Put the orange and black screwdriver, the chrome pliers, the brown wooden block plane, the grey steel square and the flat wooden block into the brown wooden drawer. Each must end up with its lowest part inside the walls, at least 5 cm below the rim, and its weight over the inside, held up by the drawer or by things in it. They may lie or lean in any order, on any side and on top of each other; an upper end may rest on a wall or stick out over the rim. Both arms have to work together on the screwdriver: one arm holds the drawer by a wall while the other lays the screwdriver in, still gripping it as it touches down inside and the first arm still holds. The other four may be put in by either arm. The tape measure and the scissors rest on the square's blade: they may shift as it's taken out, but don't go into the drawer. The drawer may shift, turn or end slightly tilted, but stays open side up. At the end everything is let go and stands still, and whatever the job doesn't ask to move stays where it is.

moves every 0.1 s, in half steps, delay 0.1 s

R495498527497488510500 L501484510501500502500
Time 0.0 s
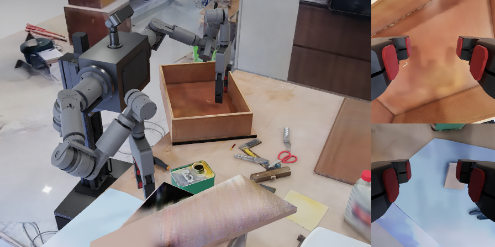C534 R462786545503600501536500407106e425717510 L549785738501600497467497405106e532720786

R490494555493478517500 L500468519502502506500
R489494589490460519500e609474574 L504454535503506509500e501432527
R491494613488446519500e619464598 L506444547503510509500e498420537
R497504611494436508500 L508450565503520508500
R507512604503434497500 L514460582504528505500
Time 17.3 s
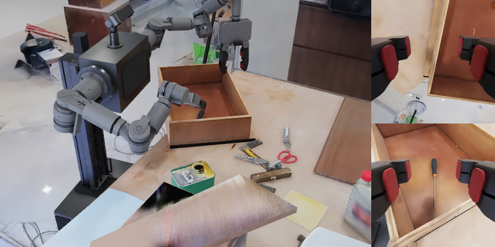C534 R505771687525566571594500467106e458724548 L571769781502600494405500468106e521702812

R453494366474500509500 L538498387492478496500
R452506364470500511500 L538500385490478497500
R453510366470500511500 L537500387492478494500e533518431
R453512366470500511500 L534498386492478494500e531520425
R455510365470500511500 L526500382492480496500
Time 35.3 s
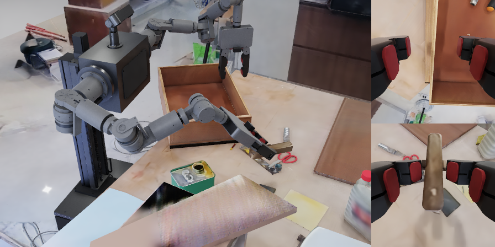C534 R588770599569567525535499406032e455715539 L567772774500600500401500484106e526705805

R457496589496480499490
R446496606495476498490
R440496619494472496490
R439496621494472496490
R440496623494472496490
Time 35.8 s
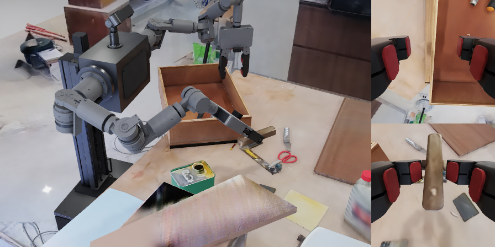C534 R574768628564567537555494417032e456716542 L567772774500600500401500484106e526705805

R437496626496470495490
R438496624496470495490
R438496624496470495490
R437494626496470495490
R437494626495472493490
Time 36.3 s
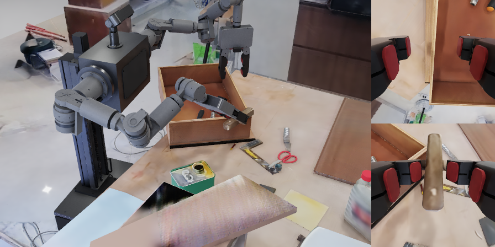C534 R557767661555566551576487436032e460717551 L567772774500600500401500484106e526705805

R438496626495472493490
R437496626496470495490e515510567
R441514627498472494490e512522570
R448534624498476494490
R460564614501482496490
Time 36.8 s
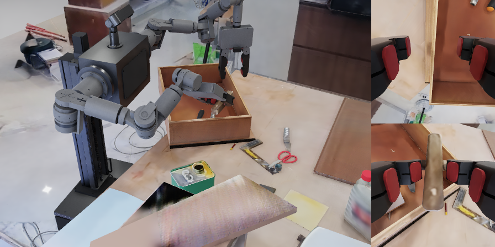C534 R542770695544565562589481458032e463721567 L567772774500600500401500484106e526705805

R475590598501488497490
R486606586501494497490
R491616575504496499490
R497602556
R493584545
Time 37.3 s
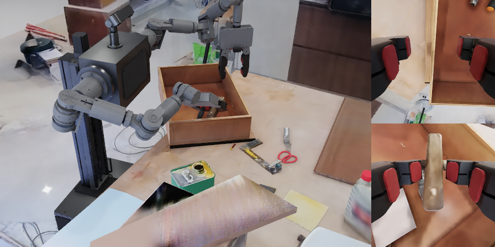C534 R538797716541563566591480463032e461734581 L567772774500600500401500484106e526705805

R498558524
R498538507
R501518502
R501504502
R500500500
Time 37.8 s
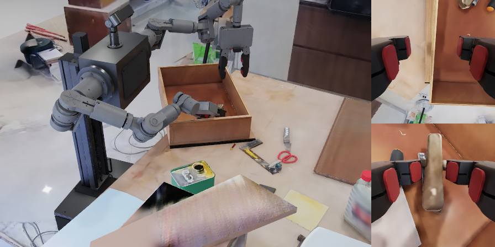C534 R538806718541563566591480463032e458739586 L567772774500600500401500484106e526705806

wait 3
R500498500500500500507 L501516497
R500494500 L503532497
R498490501500500500537 L501540497
R498486501500500500537 L499540498
R500478500500500500540 L500540500
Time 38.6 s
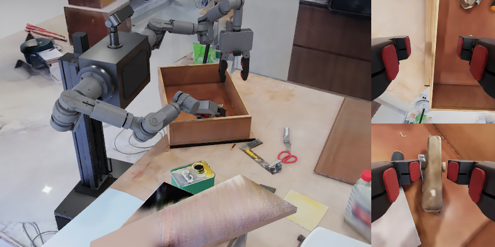C534 R538804719541563566591479463066e459738585 L567779773500600500401500484106e525709807

R501472497500500500540 L501540502
R489462476500500500527 L500540500
R478450455500500500509 L498540501
R465432432 L498534501
R459420413 L500526500
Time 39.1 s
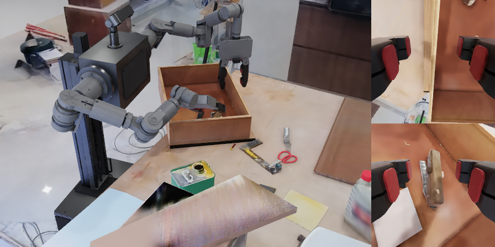C534 R533791711541562567591479463106e461733575 L567790773500600500401500484106e523714809

R458420405497502503500 L500514500500502500469
R454424400 L500504500500502500469
R446434396494502506500 L500502500500500500485
R443446393491502510500 L500500500500500500483
R438462386486502515500 L500500500500500500480
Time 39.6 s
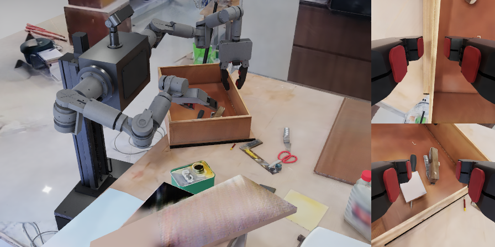C534 R519771685538567564591482463106e460721554 L567791773500600500401500485055e523716810

R431470384485504518500e488452449 L500500500500500500477
R429486383482504521500e487458458 L500502500500498500496
R425496384478502523500
R428500392478500523500 L500502500
R431506395481500524500 L501502502499500498496
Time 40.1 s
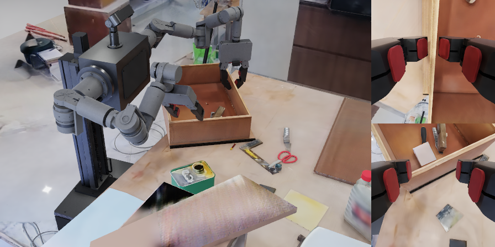C534 R500767656525583550593494464106e457709542 L567792773499600500401499485013e523716810

R445504417485500518500 L500504500500500500489
R460504440488500513500
R481502471494500506500
R495500493
hold
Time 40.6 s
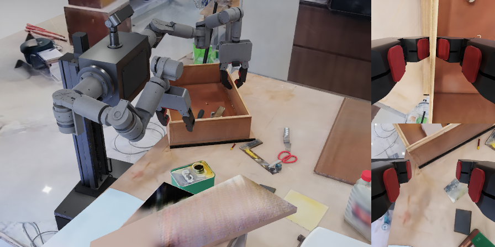C534 R492768642516589542593500464106e456703539 L567793773499600500401499486003e522716810

hold
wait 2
L505500509
L512500517501498497498
L517500524501496497498
L517500530
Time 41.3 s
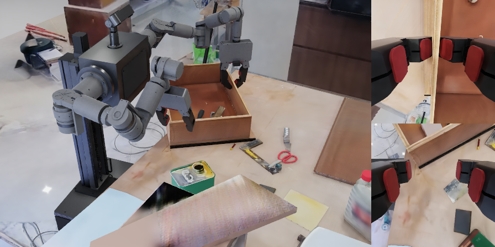C534 R492768642516589542593500464106e456703539 L569793775500600500401500485003e522716811

L520500533502498499498
L523500536504498499498
L525500536504498499498
L525500534504498499498
L523500536504496499498
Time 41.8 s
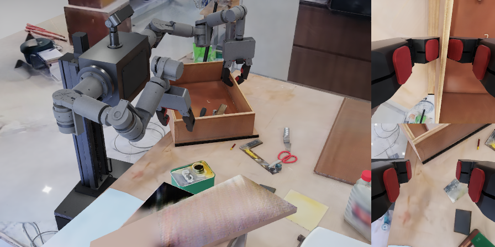C534 R492768642516589542593500464106e456703539 L575793784501600502402501482002e522714812

L523500536
L525500536501498497498
L525500536501498497498e502504495
L523500536504498499498e505504490
L523500536504496499498
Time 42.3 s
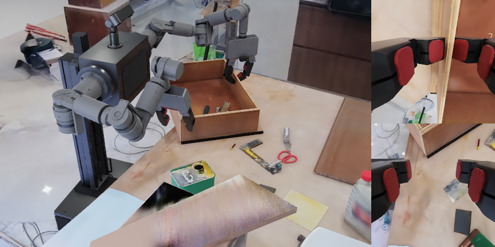C534 R492768642516589542593500464106e456703539 L581793793501600504402502479002e522713811

L525500536
L526500537503498497498
L523498534
L523498530502498499498
L500500500500500500498
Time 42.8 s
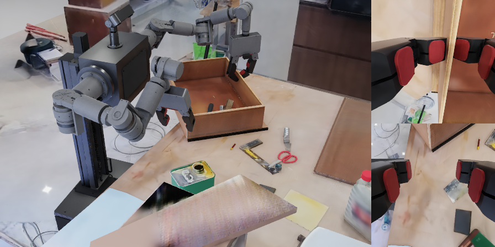C534 R492768642516589542593500464106e456703539 L586793799502600504403503477002e523711810

L500500500500500500498
L501502515
L503500503
L499500498
L497500499
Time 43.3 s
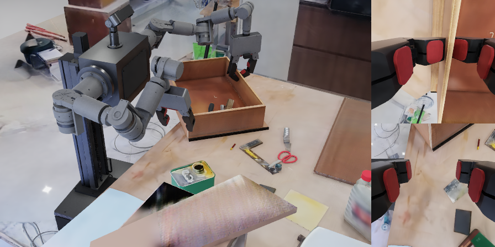C534 R492768642516589542593500464106e456703539 L586792800502600505403503476002e523711810

hold
L497502499
L494504496
L504504511
L517502524502500499498
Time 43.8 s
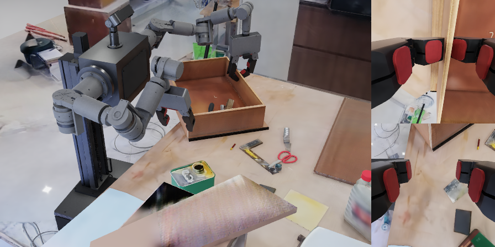C534 R492768642516589542593500464106e456703539 L585793800502600505403503476002e523711810

L519502525504498499499
L500500500500500500498
L500500500500500500498
L505502507
L498500501
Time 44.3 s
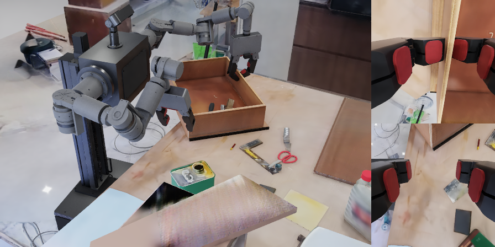C534 R492768642516589542593500464106e456703539 L586793801501600504403502475002e523711809

L497500499
L497500499
hold
hold
hold
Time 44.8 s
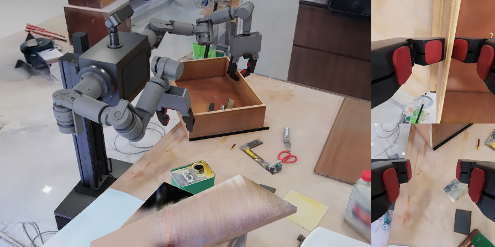C534 R492768642516589542593500464106e456703539 L586793801502600505403503475002e523711810

L496502499500500500514
L493500498500500500505
L484498497500500500510
L500500500500500500506
L500500500500500500507
L511500500499502498509
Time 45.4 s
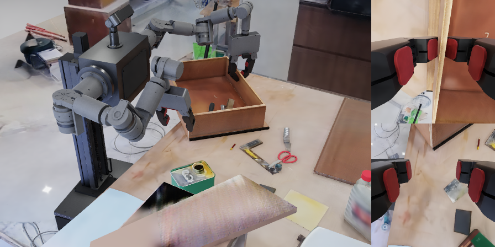C534 R492768642516589542593500464106e456703539 L583792801501600505404502474008e523711811

L509504501500502500509
L501502497500502500505
L511500500
L509500501
L504500499499502498506
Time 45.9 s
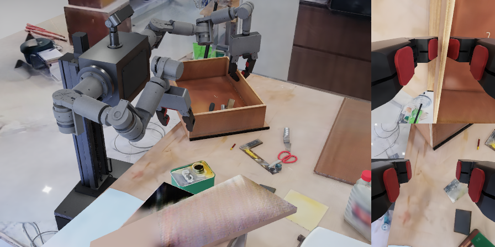C534 R492768642516589542593500464106e456703539 L584793801501600505404502474005e523711810

L499502498500502500509
L497502497500502500509
L497500499500502500506
hold
L502500499502502499496
